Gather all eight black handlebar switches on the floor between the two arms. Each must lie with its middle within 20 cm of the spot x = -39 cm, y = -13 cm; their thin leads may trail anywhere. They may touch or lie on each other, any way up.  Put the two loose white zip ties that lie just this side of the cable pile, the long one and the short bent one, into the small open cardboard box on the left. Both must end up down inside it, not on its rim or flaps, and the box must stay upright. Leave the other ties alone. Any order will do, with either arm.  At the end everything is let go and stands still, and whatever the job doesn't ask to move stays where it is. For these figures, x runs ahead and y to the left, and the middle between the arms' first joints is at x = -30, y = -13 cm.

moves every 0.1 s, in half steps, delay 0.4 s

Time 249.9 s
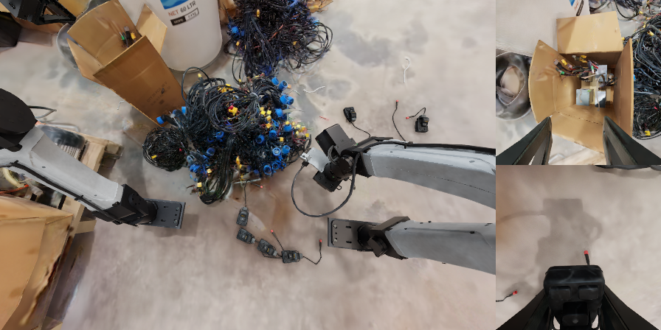C576 R558652270504600498565499576041 L394569358515584551568529433050

R435494449502512503490
R433494453502512503490
R429494455501512504490
R425492459501512504490
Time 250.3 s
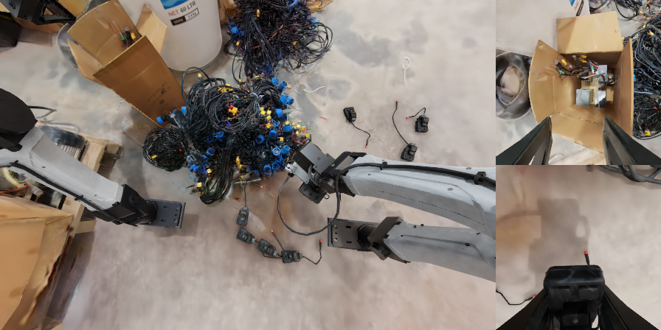C576 R547652262504600499564498577041 L394569358515584551568529433050

R425492459501512504490
R425492456501512504490
R428494454500510503490
R427496452500510503490
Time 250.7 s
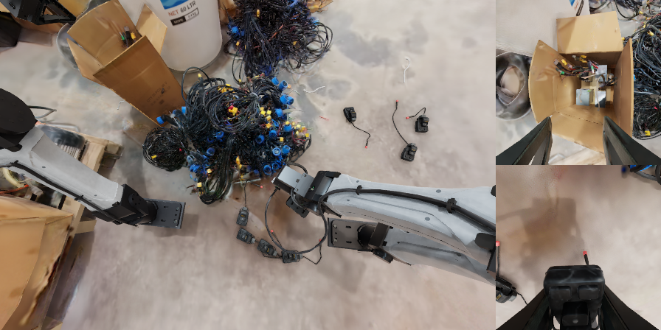C576 R537652253504600501563497577041 L394569358515584551568529433050

R430504453500510503490
R434514452498508501490
R441528457498508501490
R443538460498508501490
